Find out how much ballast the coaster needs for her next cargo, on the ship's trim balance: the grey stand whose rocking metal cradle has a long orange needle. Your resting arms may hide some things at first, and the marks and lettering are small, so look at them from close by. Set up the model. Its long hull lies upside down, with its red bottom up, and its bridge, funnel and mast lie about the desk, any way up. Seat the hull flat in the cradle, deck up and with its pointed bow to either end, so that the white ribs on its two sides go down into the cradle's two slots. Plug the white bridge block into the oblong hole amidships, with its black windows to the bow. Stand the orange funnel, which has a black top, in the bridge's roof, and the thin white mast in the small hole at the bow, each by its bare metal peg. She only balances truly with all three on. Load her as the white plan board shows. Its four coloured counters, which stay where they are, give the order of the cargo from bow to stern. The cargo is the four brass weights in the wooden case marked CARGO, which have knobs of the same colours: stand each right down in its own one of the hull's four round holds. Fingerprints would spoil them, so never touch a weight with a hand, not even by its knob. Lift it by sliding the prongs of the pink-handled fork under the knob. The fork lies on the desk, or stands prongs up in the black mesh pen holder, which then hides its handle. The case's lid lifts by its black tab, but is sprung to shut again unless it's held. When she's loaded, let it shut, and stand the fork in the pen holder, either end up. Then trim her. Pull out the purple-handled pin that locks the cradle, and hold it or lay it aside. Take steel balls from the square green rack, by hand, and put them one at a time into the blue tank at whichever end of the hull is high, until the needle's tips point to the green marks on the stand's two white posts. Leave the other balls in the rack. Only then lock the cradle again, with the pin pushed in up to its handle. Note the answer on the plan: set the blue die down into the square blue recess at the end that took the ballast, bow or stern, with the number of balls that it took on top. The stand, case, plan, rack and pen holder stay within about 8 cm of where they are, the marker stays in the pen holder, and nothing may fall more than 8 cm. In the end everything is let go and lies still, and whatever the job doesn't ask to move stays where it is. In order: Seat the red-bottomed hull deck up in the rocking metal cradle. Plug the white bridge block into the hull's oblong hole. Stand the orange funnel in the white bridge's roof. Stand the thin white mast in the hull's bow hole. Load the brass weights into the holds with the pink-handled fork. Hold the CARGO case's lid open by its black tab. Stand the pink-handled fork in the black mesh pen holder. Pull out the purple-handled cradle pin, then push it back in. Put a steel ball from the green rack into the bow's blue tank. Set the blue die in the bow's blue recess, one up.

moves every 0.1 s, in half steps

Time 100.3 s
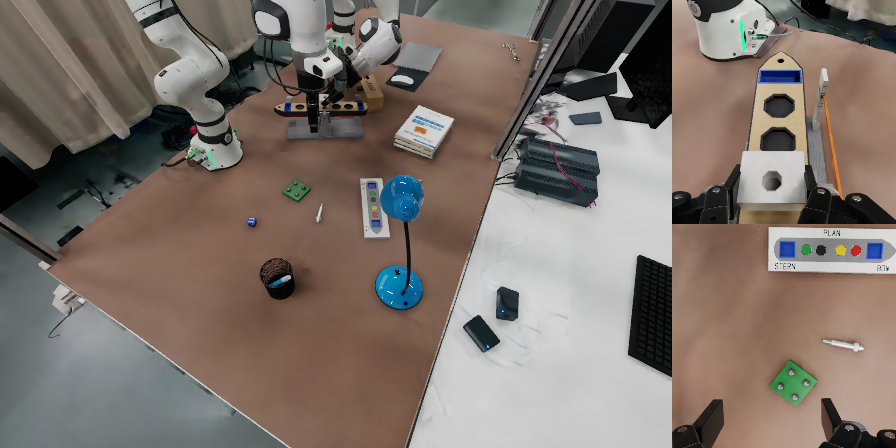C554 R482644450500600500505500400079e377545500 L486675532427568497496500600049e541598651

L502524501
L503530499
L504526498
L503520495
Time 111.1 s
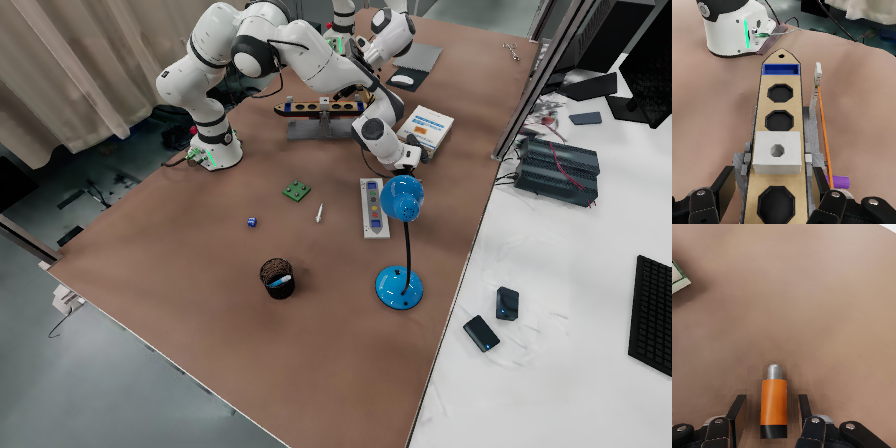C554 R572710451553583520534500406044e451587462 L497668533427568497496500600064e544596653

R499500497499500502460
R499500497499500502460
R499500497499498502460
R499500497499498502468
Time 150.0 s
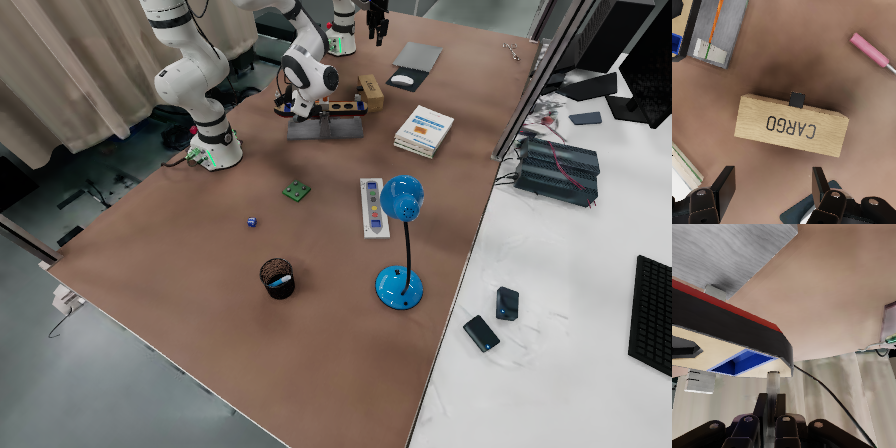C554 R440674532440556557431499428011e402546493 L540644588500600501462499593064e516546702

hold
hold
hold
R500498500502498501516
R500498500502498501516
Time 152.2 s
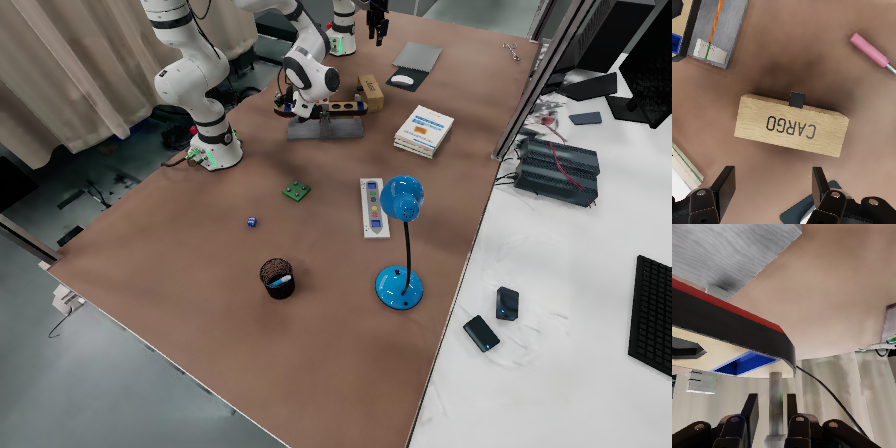C554 R441674532439555557432499427027e404546492 L540644588500600501462499593064e516546702

R497496498
R498496499
R498496499
hold
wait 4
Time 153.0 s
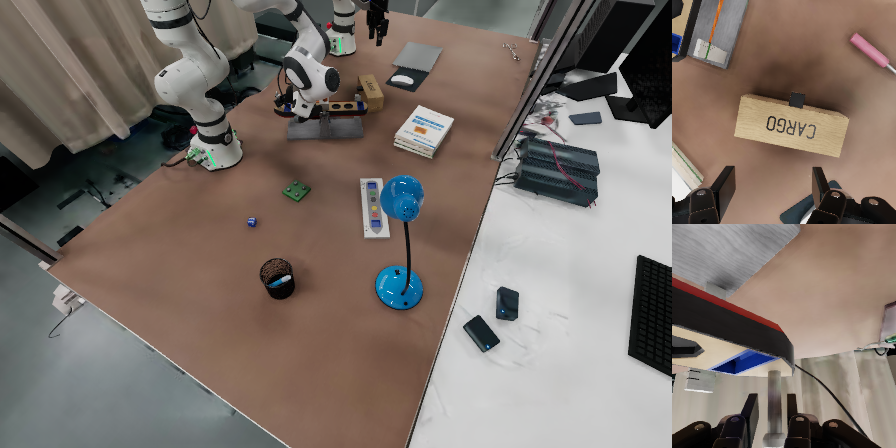C554 R441674532438555557432499427027e404546492 L540644588500600501462499593064e516546702

hold
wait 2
R508492491 L482500503504494498479
R517482482 L462502505508486498479
R532470470 L433508507517474494483
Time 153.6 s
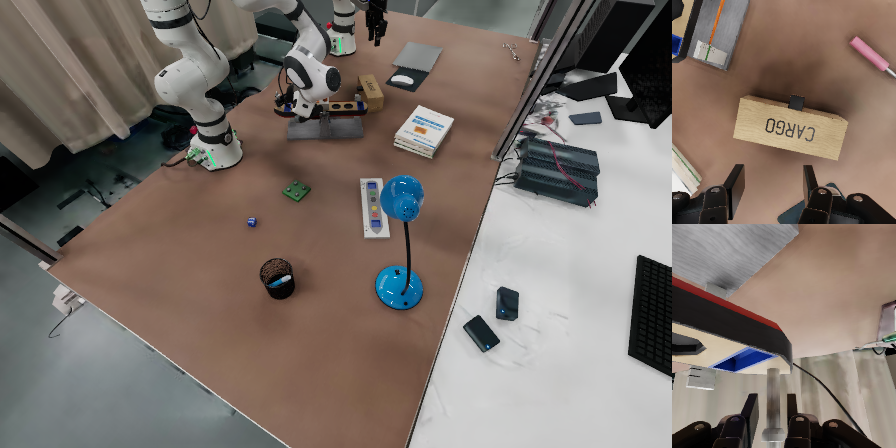C554 R442673531438555556432499426027e404546492 L538644588500600501459499591046e516546701

R543462463 L414516512526464492493
R543462463 L409524508532458486500
R541466466 L412528499534454485500
R530476476 L417538490535452484500
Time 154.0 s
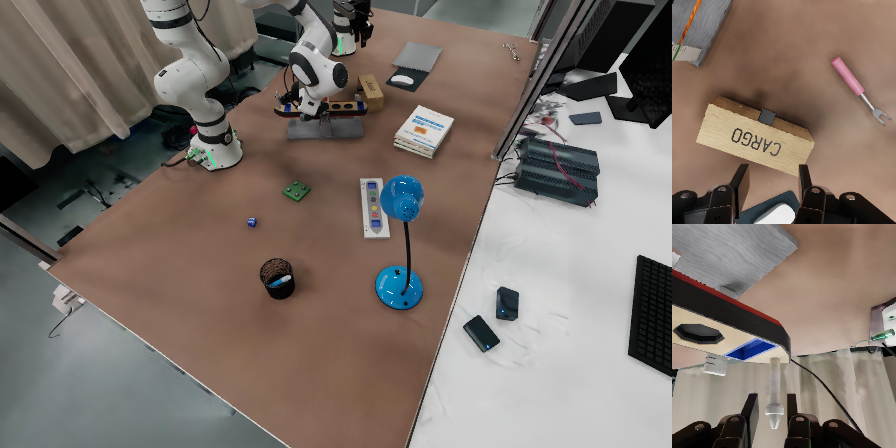C554 R447668526439555556433501426027e404546491 L525646592504599513445491583043e516547699

R524482484 L420546485535450484500
R514492492 L421558483536448479500
R508496498 L419566484535446477500
R504500500498504503500 L417582488537444473500
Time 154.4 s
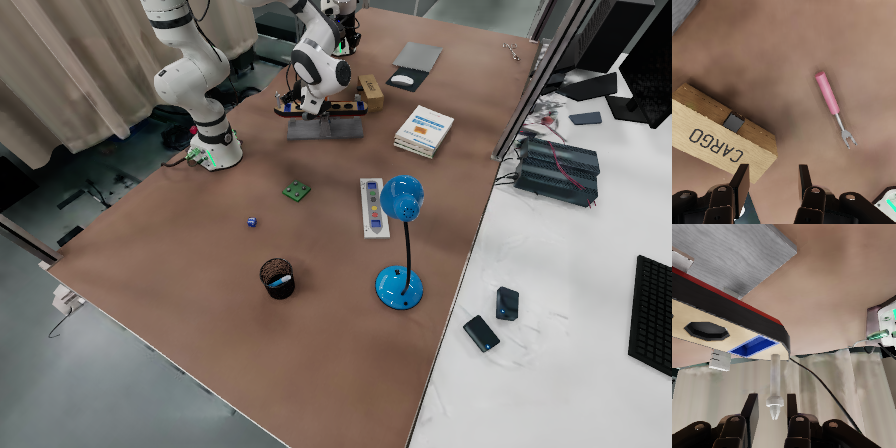C554 R449665523439556556433501426027e404546491 L510655593508595531424485563043e521553685

R503502502497504505500 L415594491537444469500
R503502502498504503500 L416614496537446466500
R503502502 L417630499535450465500
R503502502 L428634504529458466500
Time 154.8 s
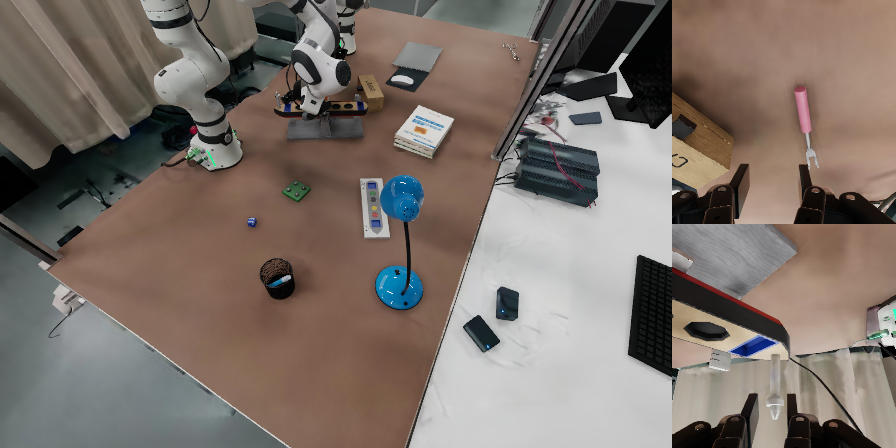C554 R449665523439556556433501426027e404546491 L496670596511587549409489540043e521564669

R503502502 L441632505526464469500
R503502502 L459614506520474475500
R502502504 L472598504515480479500
R502502504 L485578502510486483500
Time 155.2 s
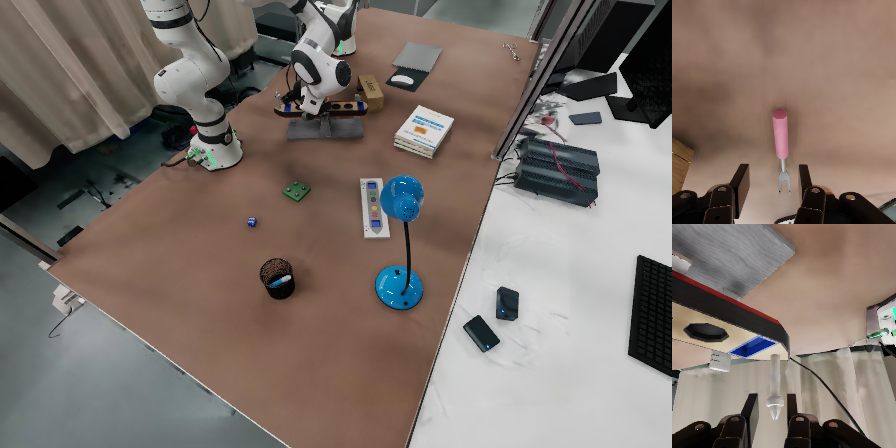C554 R449665523439556556432500427027e404546490 L488688600512580558404494527043e518575658

R502502504 L489562498506490485500
R502502504 L495546492503492488500
R502502504 L498536487502494489500
R502502504 L500526484499496490500
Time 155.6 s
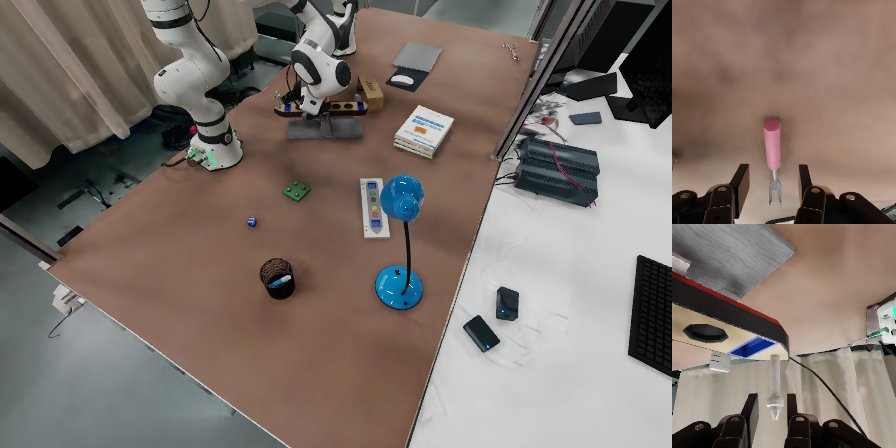C554 R449665523439556557432500427027e404546490 L486693602512578561403496524043e518579655

R502502504 L501518482498498492500
R502502504 L502516480498500492500
R502500504 L504514481498500492500
R502500504 L504514481498500492500
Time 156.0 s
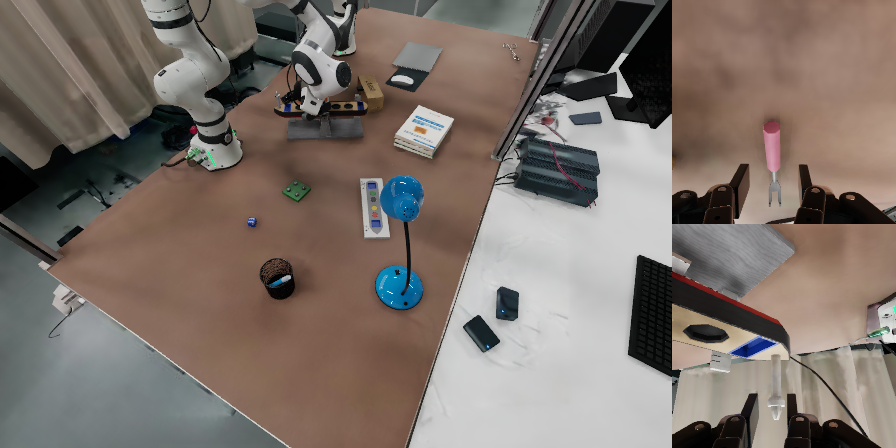C554 R449665523439555557432499427027e404546490 L486694602512578561403496524043e518579655

L503514483500498493500
L503514483500498493500
L503514483500498493500
L503514483500498493500
L503514483500498493500
L503512488
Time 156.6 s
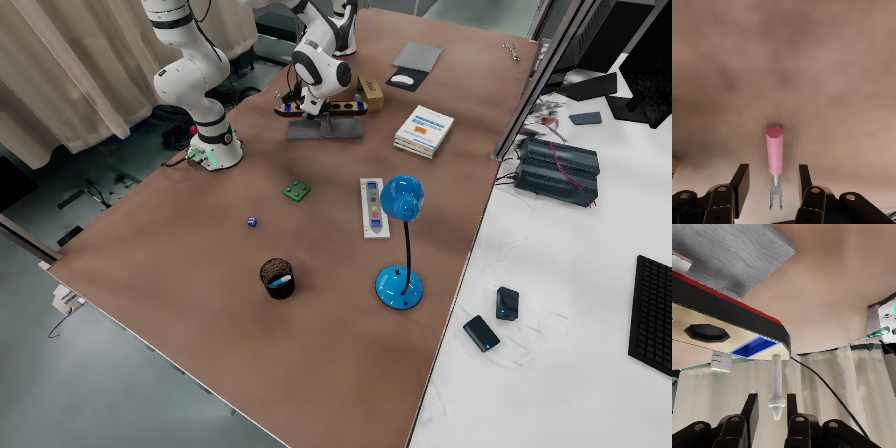C554 R450665523439555557432499427027e404546490 L487695601513579560403498523043e517580654

L502508492
hold
L503496499
L503492502
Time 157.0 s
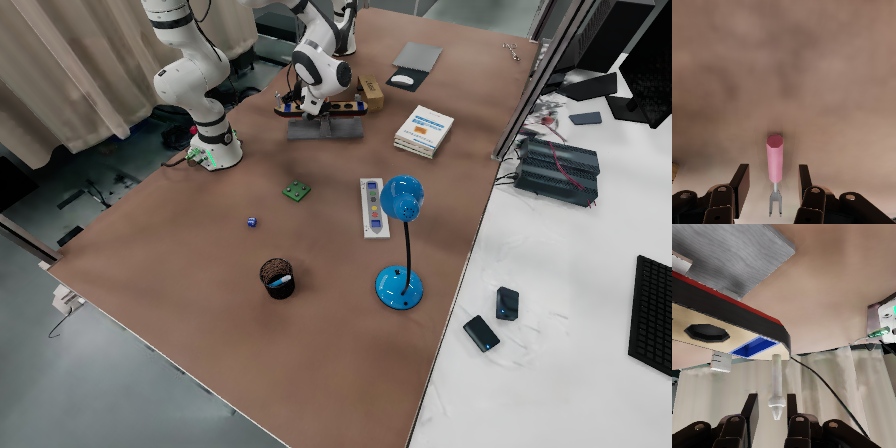C554 R450665523439555557432499427027e404546490 L486697600513579560403499523043e517582653

L505492503
L504492505
L504492505
L504492505
L503494502
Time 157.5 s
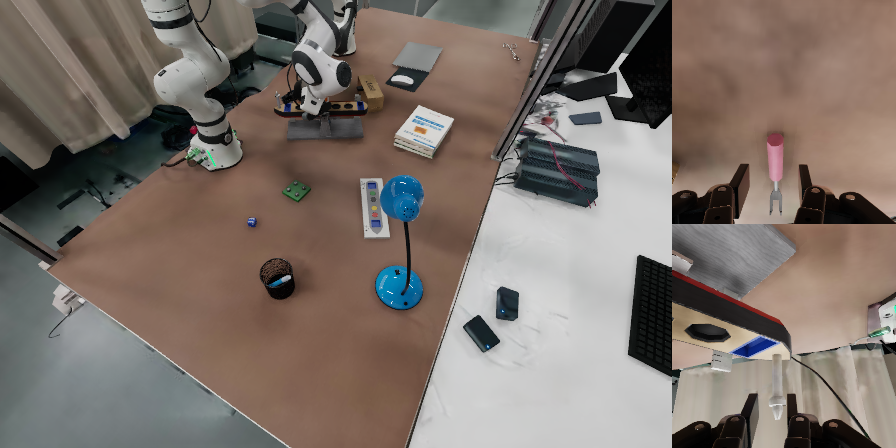C554 R450665524439555557432499427027e404546490 L486696600514578561403499523043e517582653

L503494502
L503494502
L514480508498500499500
L523466512
R508496510501500498517 L548436521493494496500
R518490520502498497517 L569406532487490495500
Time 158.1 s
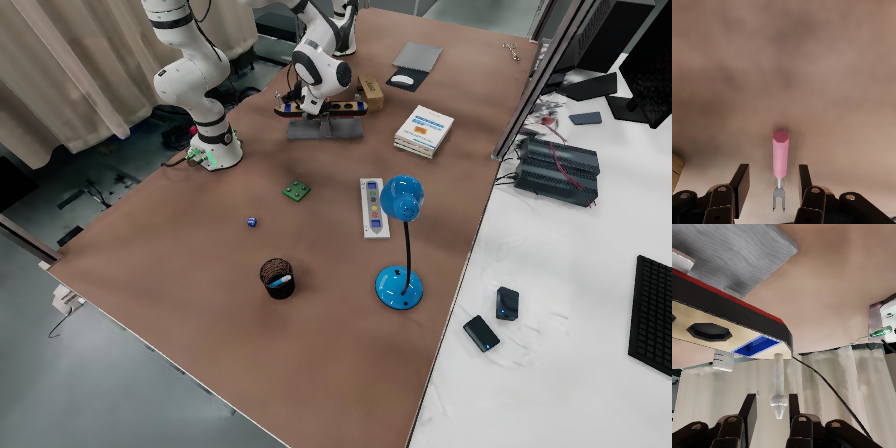C554 R450665524439555557432500427034e404546490 L489693599514579560402501522043e518579655

R540478542503496490514 L598378551479484492500
R556466562505494487505 L612360567470478492500
R578454591511488478500 L624358581463472492500
R591448613516484470500 L632364591457468491500
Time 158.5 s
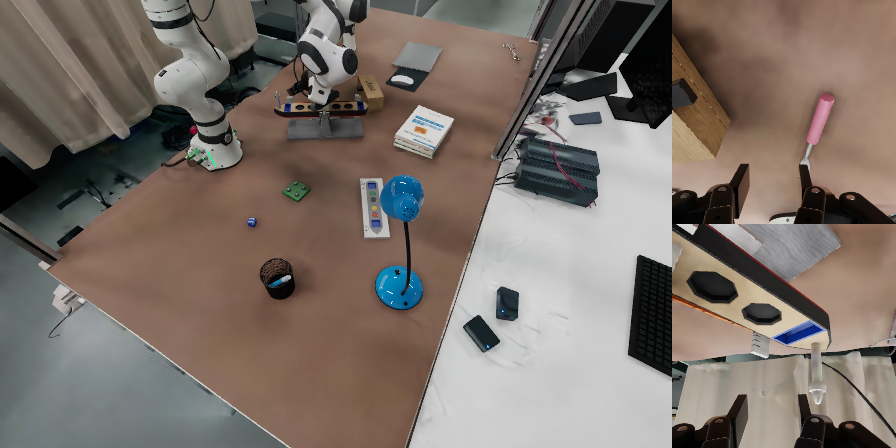C554 R457661531442557558433506426044e404546491 L502677600511585552401506512043e522565668

R603446629522478459500 L639376599455464489500
R605448637526472453500 L640388605452462490500
R607456641530466441500 L645402605451458492500
R605462644534460434500 L649412605450456494500
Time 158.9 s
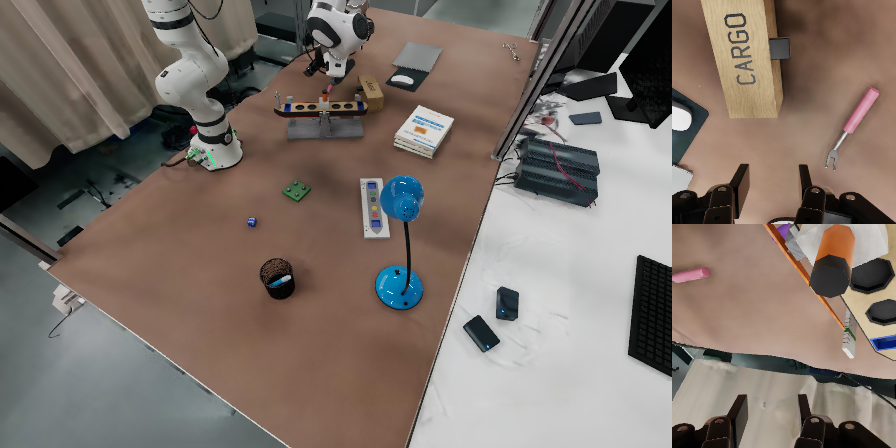C554 R474651554451565558448531421044e406546494 L525656610505595532401510486043e515548698

R601474644536454428500 L644428602451458496500
R595482641536450424500 L635440597453460497500
R587494636535448421500 L618458587459466499500
R578502630534446420500 L603472578465470500500
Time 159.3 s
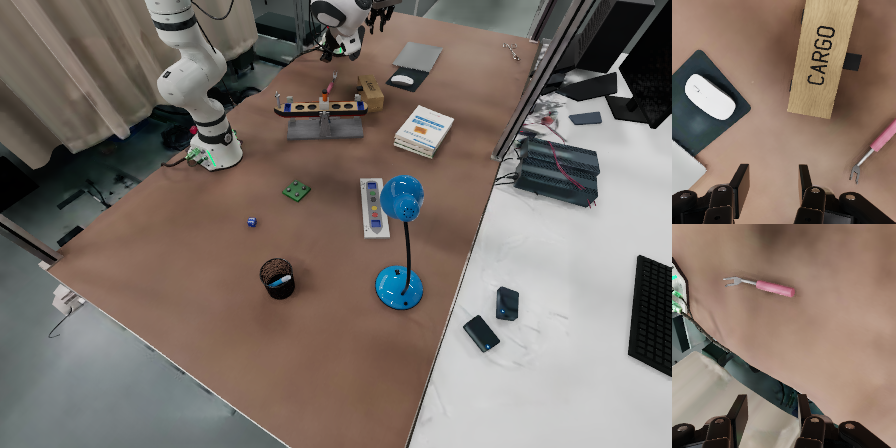C554 R488648575466573559484557420044e409548496 L546645620502599513407506465043e505544719

R569514623530444418500 L583486564473478502500
R560522617526442418500 L570496554477482503500
R551536610521440417500 L551506540483488501500
R542546604518440415500 L537510531487492502500
